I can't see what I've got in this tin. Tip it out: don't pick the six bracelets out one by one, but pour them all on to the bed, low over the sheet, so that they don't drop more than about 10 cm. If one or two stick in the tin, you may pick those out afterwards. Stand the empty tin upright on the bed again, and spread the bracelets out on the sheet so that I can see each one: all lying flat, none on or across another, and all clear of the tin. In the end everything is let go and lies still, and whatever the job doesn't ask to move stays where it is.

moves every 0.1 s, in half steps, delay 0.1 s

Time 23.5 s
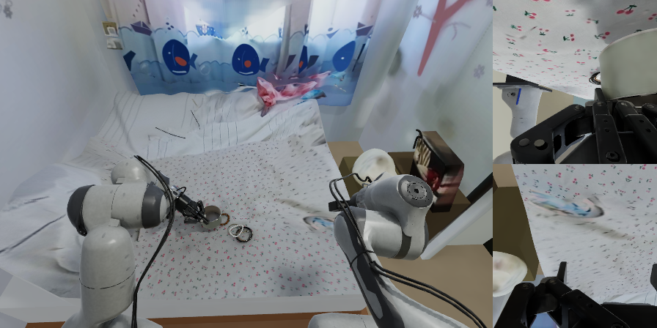C546 R586676374499588547400498501087e571630224 L458748403577553465538506592006e424629343

L481514490504506504494
L483510489500506504494
L485506489498504504494
L485506489498504504494
L485506489498504504494
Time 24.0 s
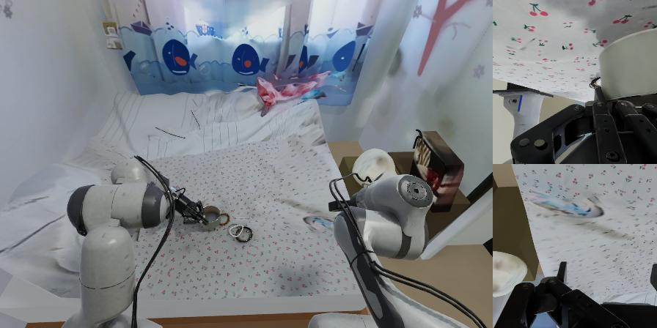C546 R586676374499588547400498501087e571630224 L458750403576554465539504592006e423629343

L487504491
L492502495
hold
hold
L504498500
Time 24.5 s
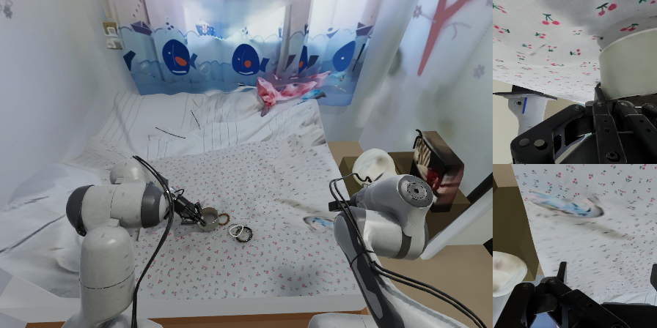C546 R586676374499588547400498501087e571630224 L455750402575555464541505591006e423629343

L504498500
hold
hold
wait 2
L471496514504496504494
L444494523510492505494
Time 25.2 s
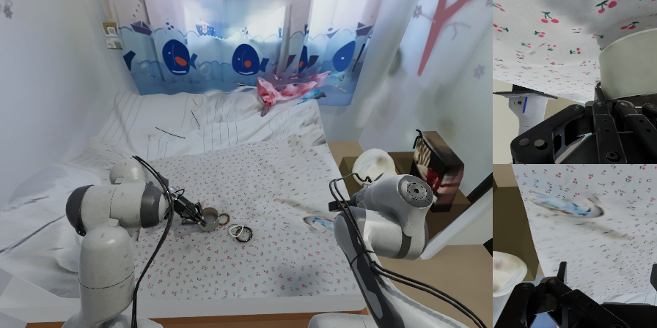C546 R586676374499588547400498501087e571630224 L455750402575555464541504591006e422629342

L427492530513490507494
L421490531516490505494
L430494526516494505494
L442498521516496503494
L463516513512498503494
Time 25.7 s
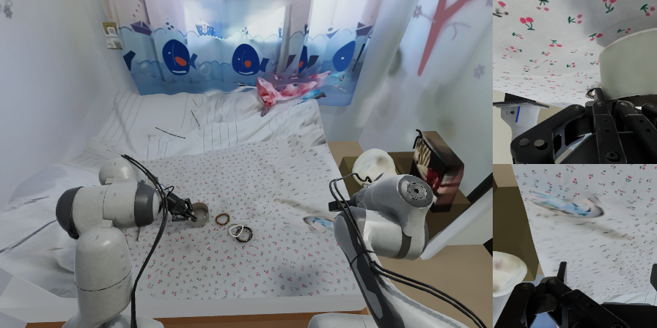C546 R586676374499588547400498501087e571630224 L442749408575561474534499594006e419627341

L477530508508500501494e485510511
L490534501e487514513
L496534500
L498530498
L500526498
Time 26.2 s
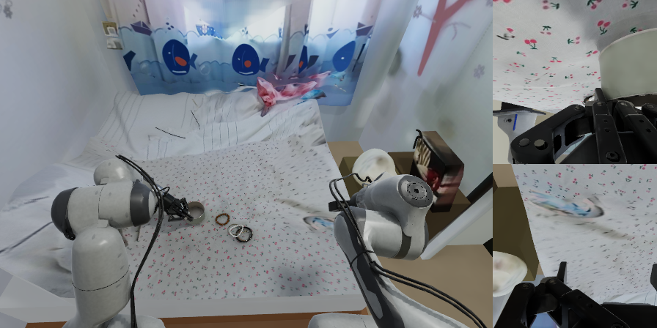C546 R586676374499588547400498501087e571630224 L439751409575562476533497594006e417627341

L500522500502504500520
L500518500502504500520
L500516500502504498519e487508507
L498514500502502498509e485508507
L500484502
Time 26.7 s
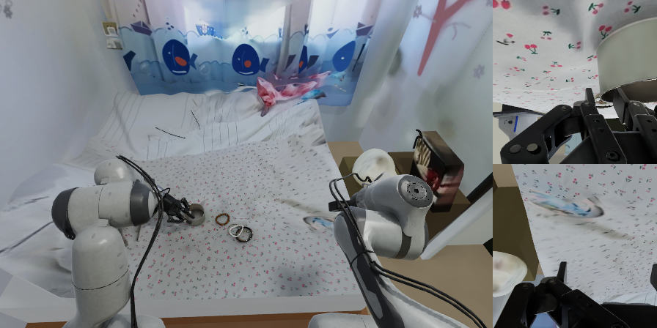C546 R586676374499588547400498501087e571630224 L440753409574562476533497594027e416627341

L500454500
L518444500499496506500
L538438497497488514500
L551452490492476523500
L557472485489468533500
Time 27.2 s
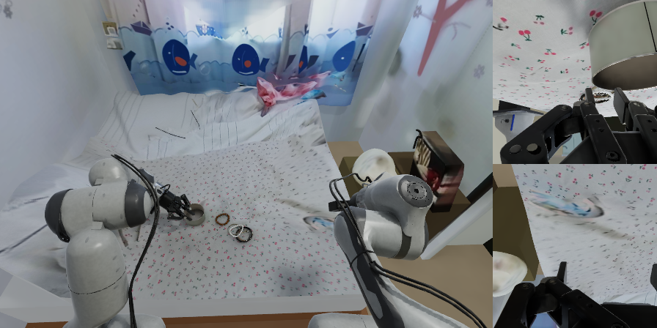C546 R586676374499588547400498501087e571630224 L442746411573566479530497595027e417624337

L566486479489462537500
L570494476489460537500
L572496476489458537500
L572496476489456537500
L570496478489454537500
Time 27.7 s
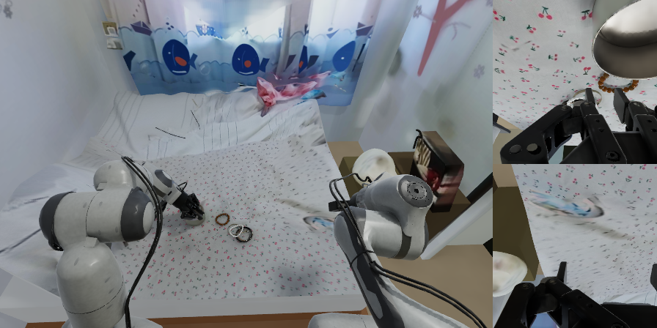C546 R586676374499588547400498501087e571630224 L454746410558581490507507600027e424616326

L566496478489454537500
L564496477489456537500
L564496479487456537500
L564498481489456537500
L564500483489456537500
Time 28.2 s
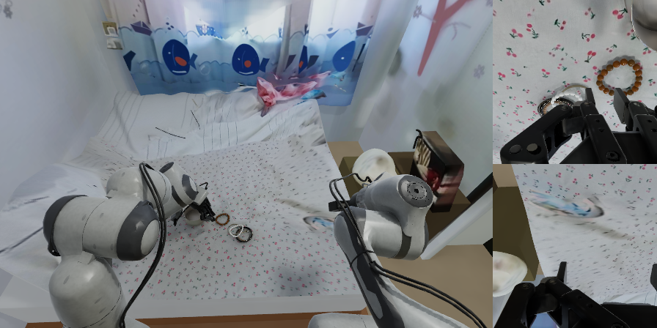C546 R586676374499588547400498501087e571630224 L466747409540592497482511598027e430612319

L562502483489454537500
L561502485489454537500
L549502490491454537500
L536502497491454537500
L530508503491458533500
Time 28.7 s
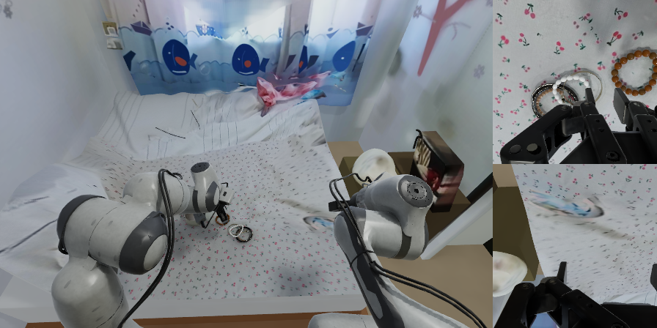C546 R586676374499588547400498501087e571630224 L479746405514599500454507588027e437613316

L528514504489464529500
L528526504490474521500
L530534505493482513500
L520546504493488509500
L510554501493492507500
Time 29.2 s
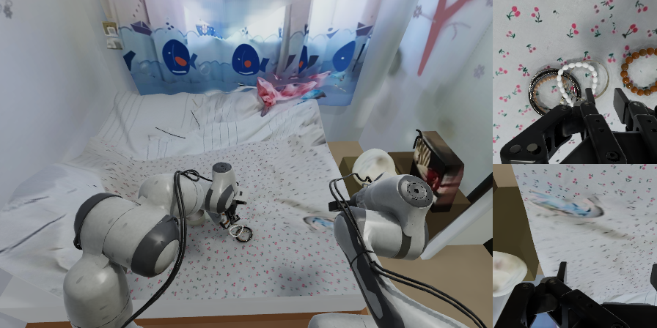C546 R586676374499588547400498501087e571630224 L485749405504600498442504581027e443615318

L504552504496494506500
L501550506498494504500
L505544506498494502500
L508538505
L510534503
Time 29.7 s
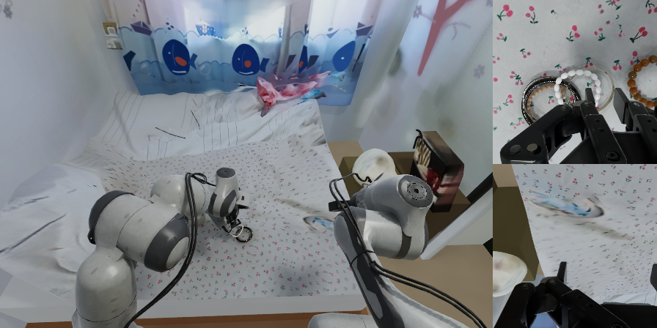C546 R586676374499588547400498501087e571630224 L484757405501600497441503581027e446618322

L510530503
L512526503498494498500
L512526503498494498500
L512526501498494498500
L510526501496494498500
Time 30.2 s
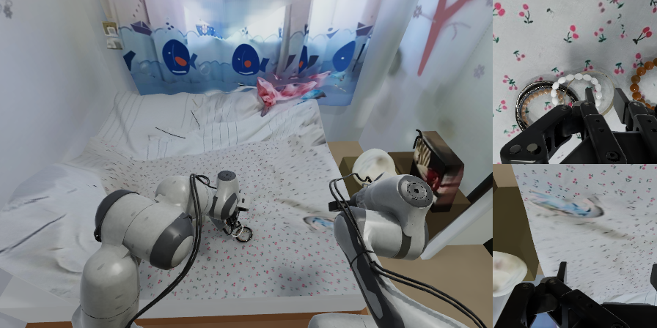C546 R586676374499588547400498501087e571630224 L485760405501600498441502581027e448619323

L510522501496494498500
L510516503496494498500
L510512503498496498500
L510510503
L510510501
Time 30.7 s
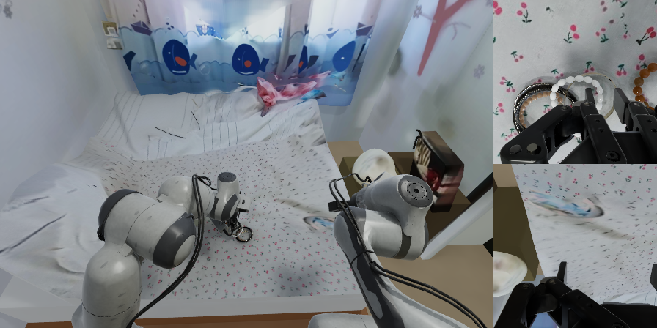C546 R586676374499588547400498501087e571630224 L485762405501600498441502581027e449620324

L508510501496496498500
L508508501
L506506501
L504504500
hold
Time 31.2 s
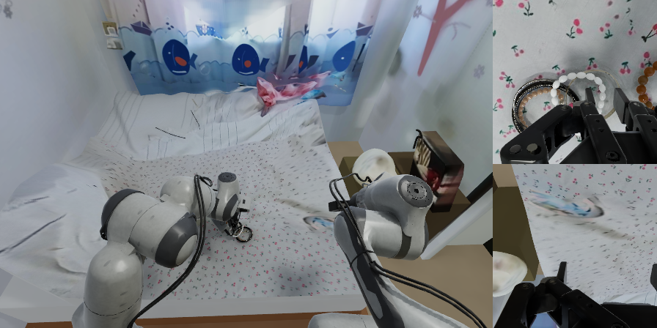C546 R586676374499588547400498501087e571630224 L486763405502600497439503579027e449621325

hold
L496496498
L494496498
L494496498
L496496498
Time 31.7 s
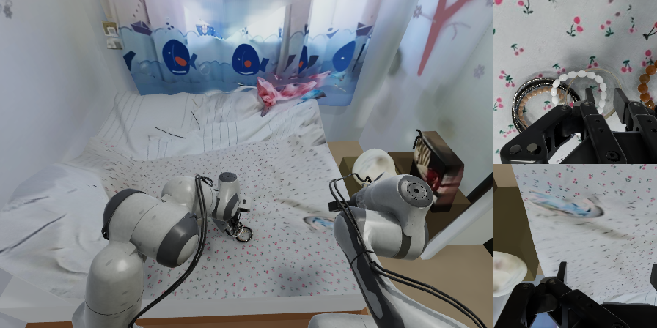C546 R586676374499588547400498501087e571630224 L486763405502600496440504580027e450622325

L498496498
L500496498
L500498498
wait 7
L500498498500500500474
L500498498500500500474
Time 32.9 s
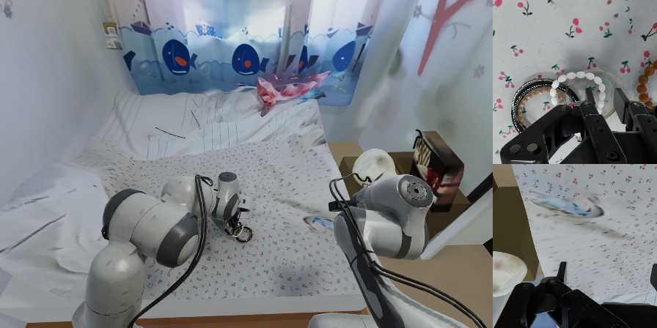C546 R586676374499588547400498501087e571630224 L486763406502600496440504580023e450621325

L500498498500500500477
L500500498500500500488
L498500498500500500493
L498500498500500500493
L498500498500500500493
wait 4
L500492498
L500484500
L500472500
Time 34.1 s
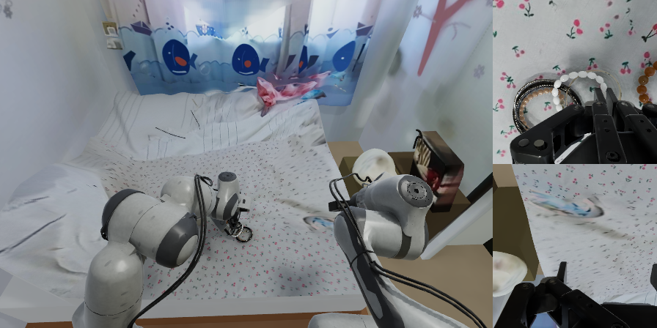C546 R586676374499588547400498501087e571630224 L486762405502600496440504580007e449621325

L500460500
L498468500
L498478500
L496492500
L494500499
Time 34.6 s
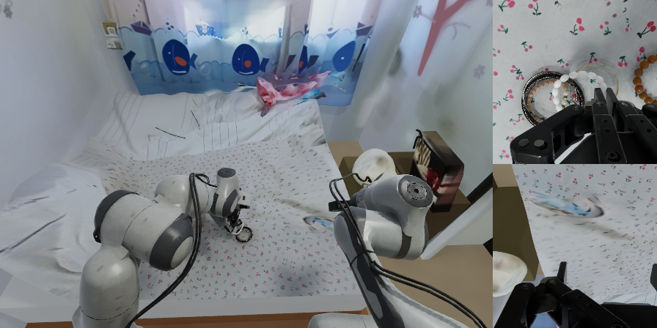C546 R586676374499588547400498501087e571630224 L486757405503600496440505580007e448619322

L496504500
L496504502
L496502504
L496502504
L498502504
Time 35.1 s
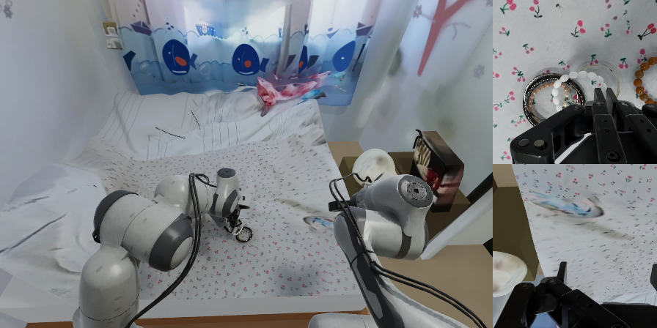C546 R586676374499588547400498501087e571630224 L486757405503600496440505580007e447619322

hold
hold
hold
hold
hold
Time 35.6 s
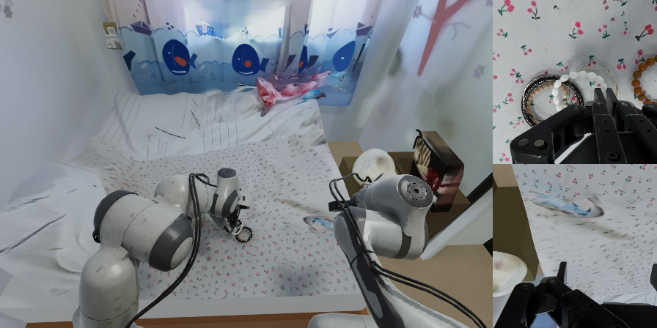C546 R586676374499588547400498501087e571630224 L486757405502600496440504580007e448619322

hold
hold
L493502491502508502493
L486502481502518504493
L475502464503530506493
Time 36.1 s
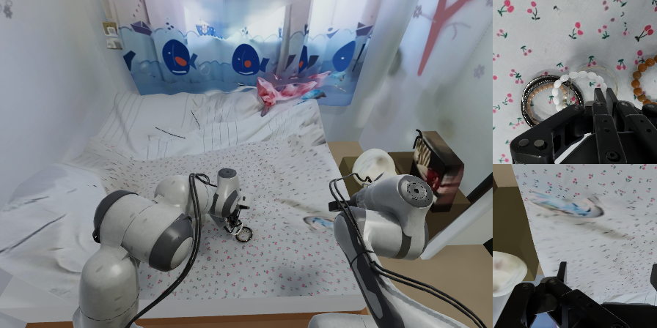C546 R586676374499588547400498501087e571630224 L485758404500600496442503581007e447618322

L468500451503540508493
L463494441503548506493
L459490436503552506493
L465488443503554506493
L468488451505556506493
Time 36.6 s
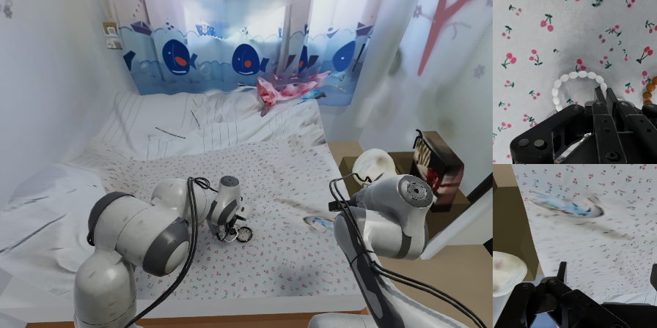C546 R586676374499588547400498501087e571630224 L479759396491600498464499593007e446616319

L473498458504542502493
L475512460502528498493
L482516470502516496493
L487516483502510496493
L495508492502508496493
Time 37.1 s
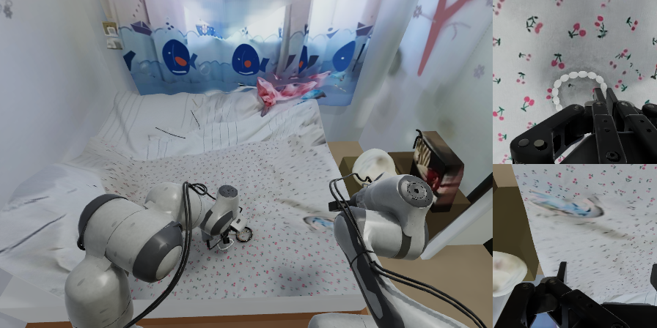C546 R586676374499588547400498501087e571630224 L475761390488599500478498598007e444614316

L498504498502508496493
L500502502502508496518
L500502502502508496518
L500500502502508496517
L500498502500508496507
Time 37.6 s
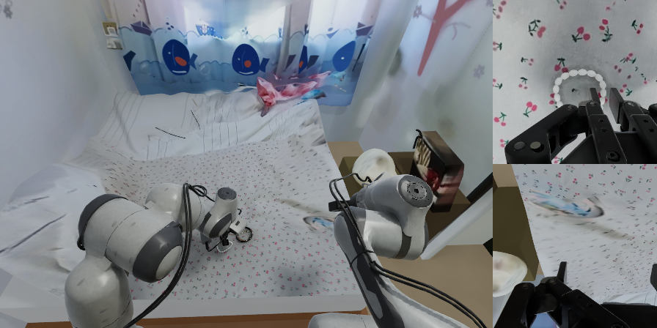C546 R586676374499588547400498501087e571630224 L475762389489599500479497598021e444614316

L505474506500508498500
L511452511500506498500
L522450528499518494500
L529454539497530490500
L537468557495542488500
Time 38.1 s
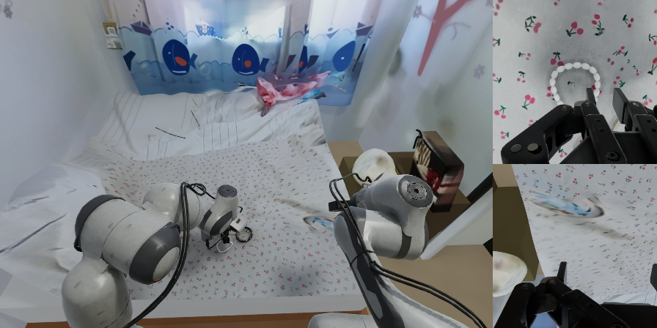C546 R586676374499588547400498501087e571630224 L477758392490599502484496599025e443614315

L544482568491546485500
L550492574489548485500
L554500579489548485500
L543508558491536489500
L538512549491534487500
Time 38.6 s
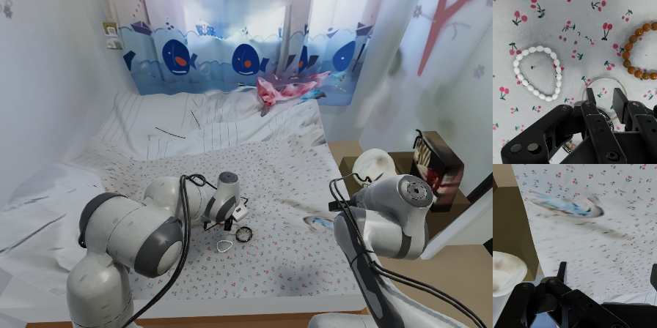C546 R586676374499588547400498501087e571630224 L483754403496600502508499600025e444615318

L536512543489536487500
L535518537491528489500
L531524535493518491500
L526524524495510492500
L521528514495506494500
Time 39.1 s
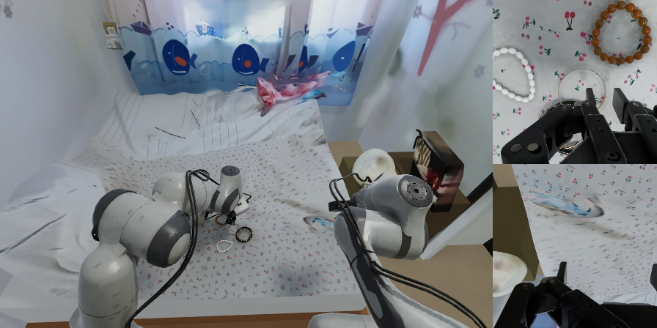C546 R586676374499588547400498501087e571630224 L487756410499600500523500597025e446620324

L517528507495506494500
L513520507495504492500
L513520507497504492500
L513520507497504492500
L513518507497504492500
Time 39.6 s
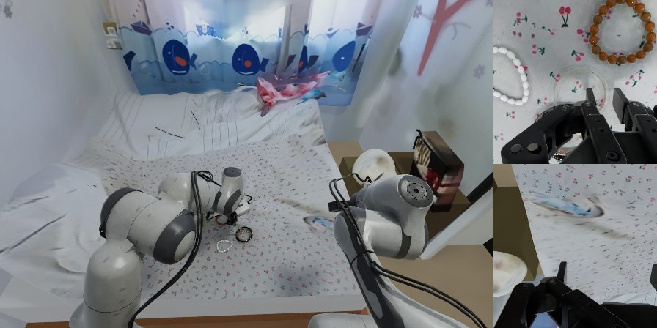C546 R586676374499588547400498501087e571630224 L488760410499600498524502597025e448622327

L515520507499504492500
L515522509499504492500
L515520509499504492500
L513516509499504492500
L513512511499504492500
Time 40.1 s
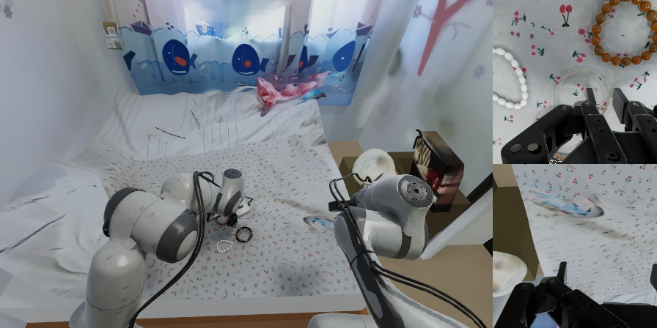C546 R586676374499588547400498501087e571630224 L488763409498600497524503597025e449623328

L513508511499504490500
L513506511499504490500
L513504509501504490500
L513504509501504492500
L509506507501504494500
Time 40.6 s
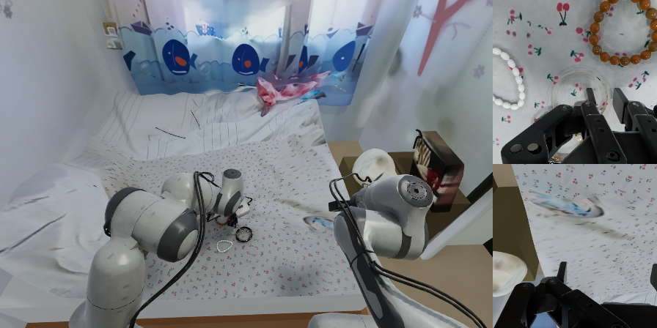C546 R586676374499588547400498501087e571630224 L488763410500600497524502597025e449623329

L508504505
L504504502
hold
hold
hold
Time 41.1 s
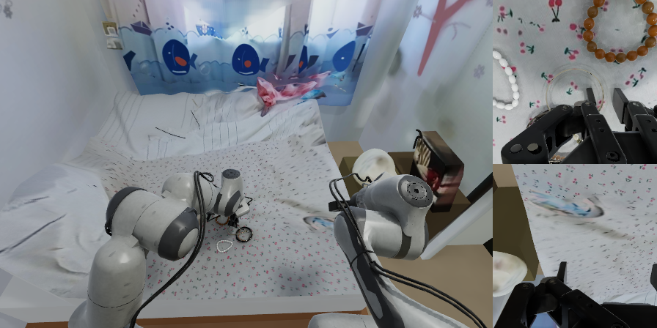C546 R586676374499588547400498501087e571630224 L490764411502600497526502597025e449624329

hold
L500498500500500500475
L500498500500500500475
L500498500500500500479
L500498498500500500489
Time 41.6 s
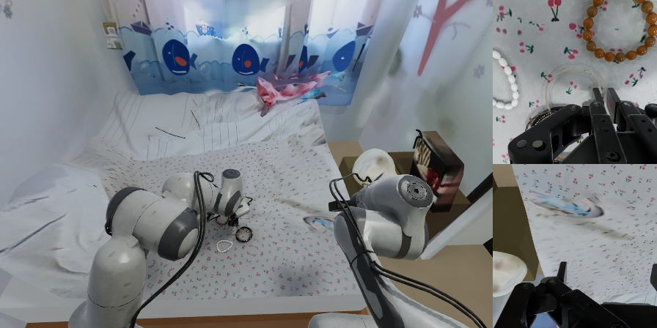C546 R586676374499588547400498501087e571630224 L490764411502600498526502597008e449624329

hold
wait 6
L498488498
L498478498
L498458498
L498442498
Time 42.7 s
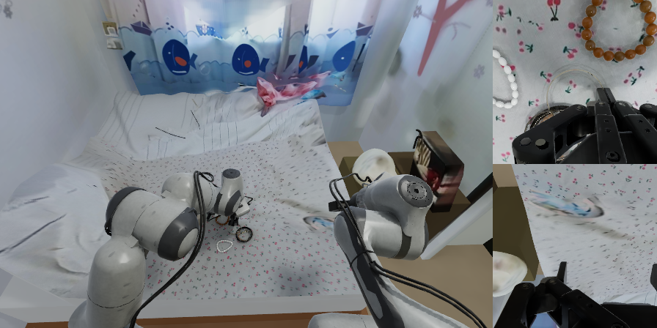C546 R586676374499588547400498501087e571630224 L490762411503600498526501597003e448623329

L497450494
L493464491
L491480491
L489492489
L489496491
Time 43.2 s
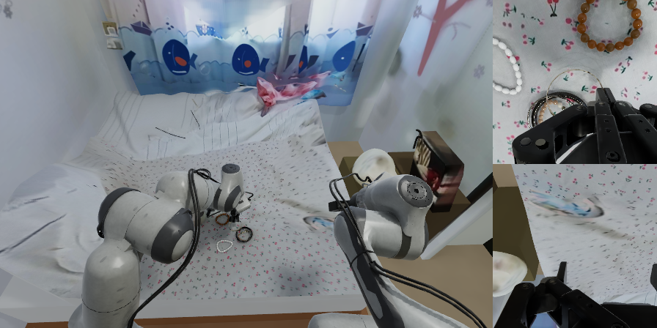C546 R586676374499588547400498501087e571630224 L491756411504600498526501596003e447621327

L490498495
L494498498
L496498498
L498498498
hold
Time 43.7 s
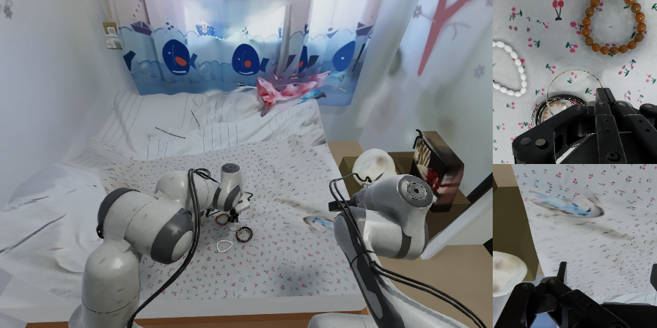C546 R586676374499588547400498501087e571630224 L490756411503600497526502596003e447621326

hold
hold
hold
hold
hold
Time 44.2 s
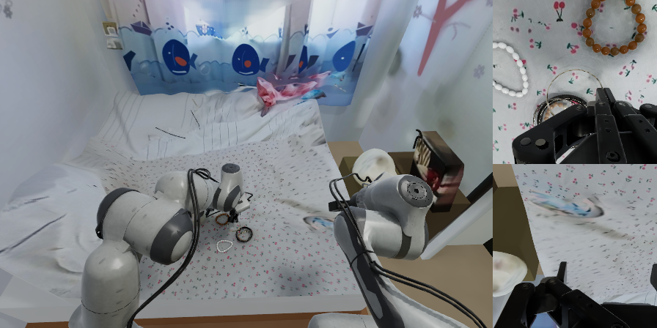C546 R586676374499588547400498501087e571630224 L490756411502600497526502596003e447620325

L508502477504500504497
L516502451507500509497
L526502428513502513497
L533500415517504513497
L529500420517504511497
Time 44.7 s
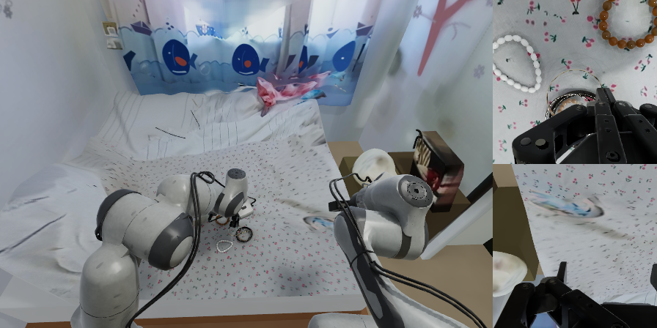C546 R586676374499588547400498501087e571630224 L491757404496600500527501596003e448619322

L527498420517504509497
L523498422517504509497
L515498443513502507497
L517498447513502507497
L516500451515502509497
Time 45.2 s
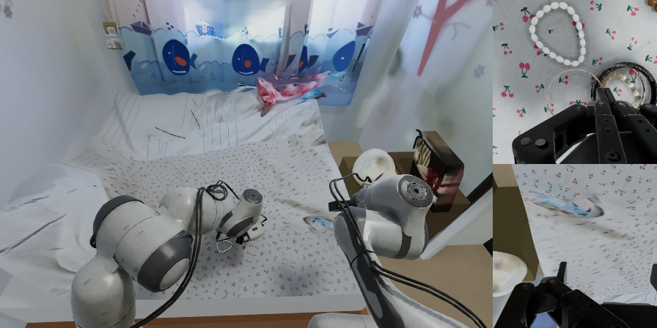C546 R586676374499588547400498501087e571630224 L497757387486599510530495595003e450615313

L518514457514502505497
L519528460508502501497
L514530477
L506528495
L505522508
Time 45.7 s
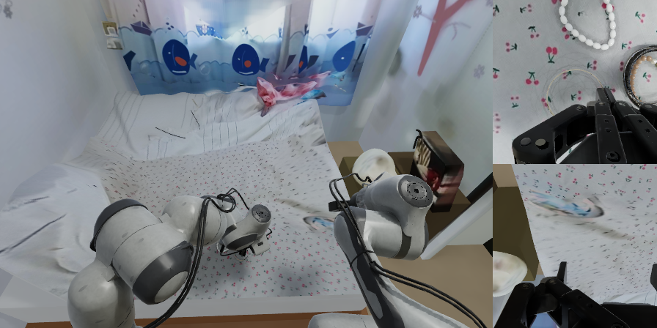C546 R586676374499588547400498501087e571630224 L498760379482597514530492595003e451614310

L507520513
L511518513502502498518
L511516511502502498518
L513512511502502498516
L513510511502502496506
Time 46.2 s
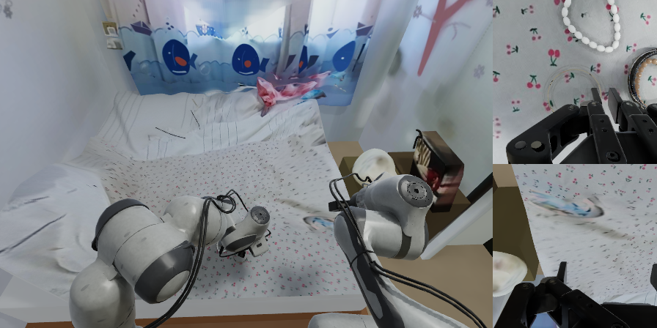C546 R586676374499588547400498501087e571630224 L498761379482597514530492595018e452615310

L515488511
L515468509
L509460515495504488500
L500454522486504477500
L488460527475508464506
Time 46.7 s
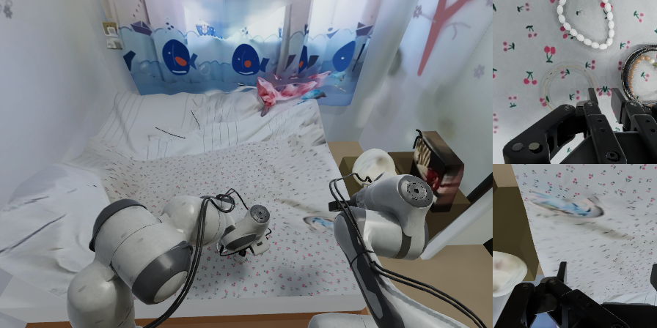C546 R586676374499588547400498501087e571630224 L499758381486598514530491595021e449614310

L477468534469510457506
L475482532473510460506
L480496528479510464500
L497510512488510477500
L510520499493508485500
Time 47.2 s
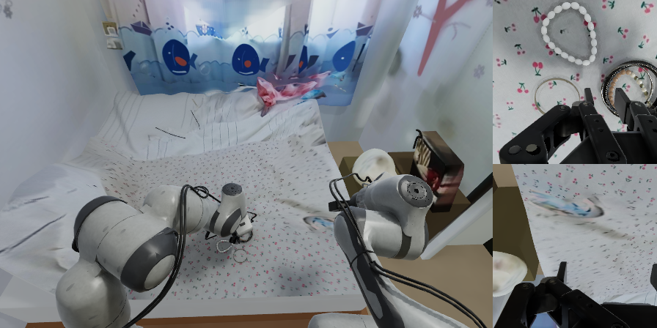C546 R586676374499588547400498501087e571630224 L493754387506600499531499595029e443612312

L521520494495506492500
L522524496497506492500
L518526502499504494500
L515524507501504494500
L513524509501504494500
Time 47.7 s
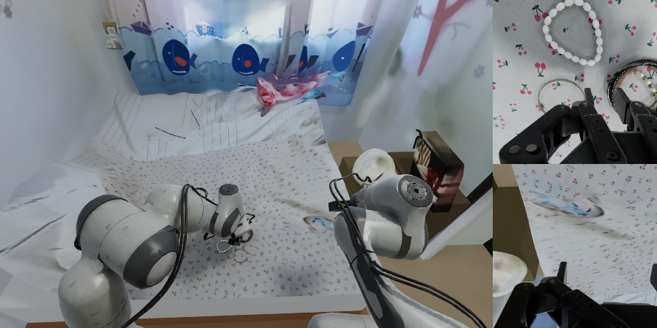C546 R586676374499588547400498501087e571630224 L494757385508600497533501594029e444613314

L513526509501502494500
L515524509501502492500
L513518511501502492500
L513514511501504494500
L511510511501504494500
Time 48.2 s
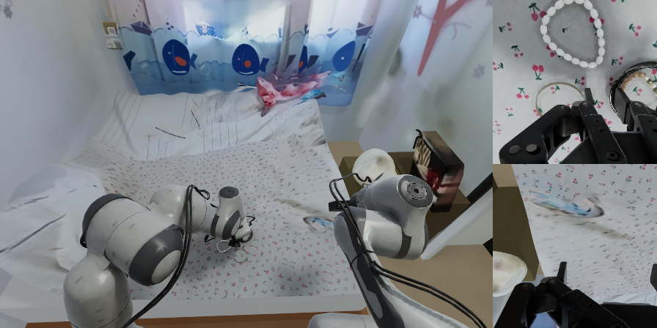C546 R586676374499588547400498501087e571630224 L494760385508600497533500594029e445614315

L513506511501504494500
L513506511501502494500
L513506511501502494500
L511506511
L507506509
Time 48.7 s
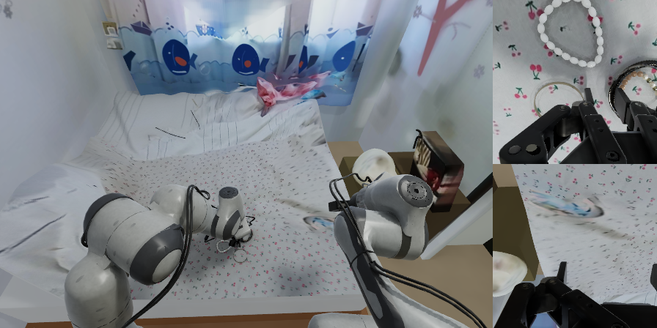C546 R586676374499588547400498501087e571630224 L495761386510599497533500594029e445615316

L505504506
L504502504
hold
hold
hold
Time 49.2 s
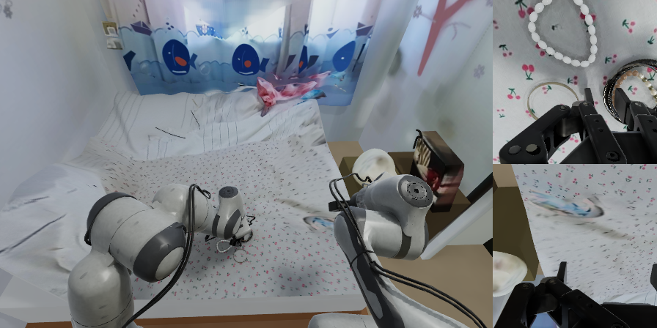C546 R586676374499588547400498501087e571630224 L496761387511599497534499594029e446615317

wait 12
L498500496
L498502496
L498502496498500500472
L498502496498500500472
L498502496500500500475
L498502496500502500485
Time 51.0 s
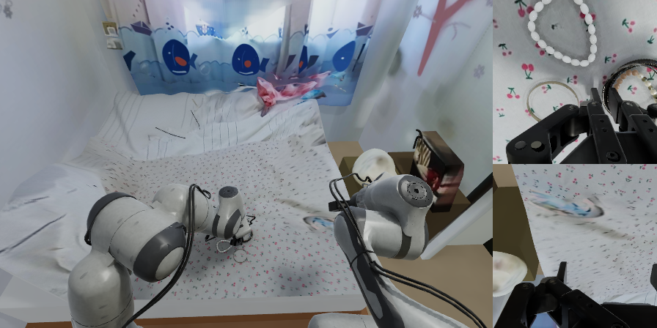C546 R586676374499588547400498501087e571630224 L496761387511599497534499594005e446615317

L498502496500502500495
hold
hold
hold
hold
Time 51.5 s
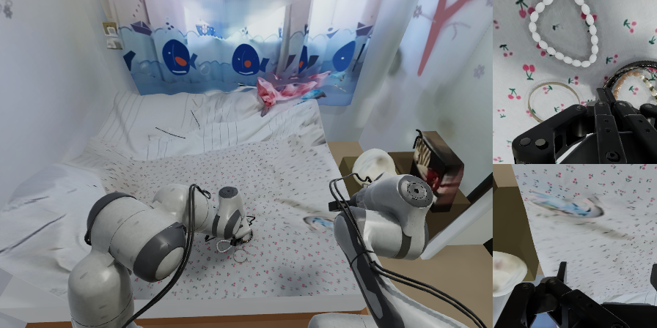C546 R586676374499588547400498501087e571630224 L496761387511599497534499594004e446615317

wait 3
L500492500
L500484500
L500470500
L500458500
L498462498
L496470496
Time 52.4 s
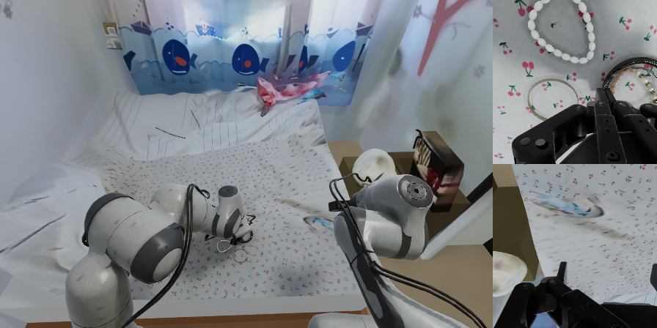C546 R586676374499588547400498501087e571630224 L497758387512599497535498594004e445615316

L492482495
L492488497
L492492497
L492492499
L494492501
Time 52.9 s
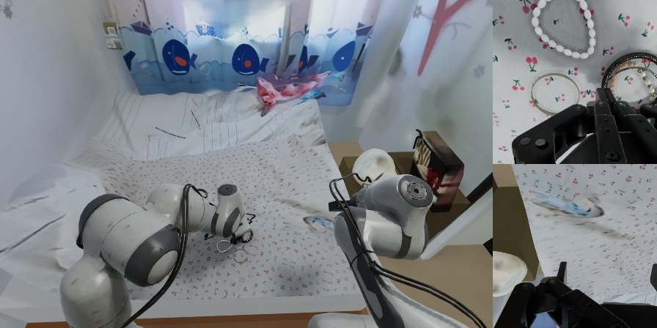C546 R586676374499588547400498501087e571630224 L497757386513599497535499594004e444613314

L494494503
L498496502
hold
hold
hold
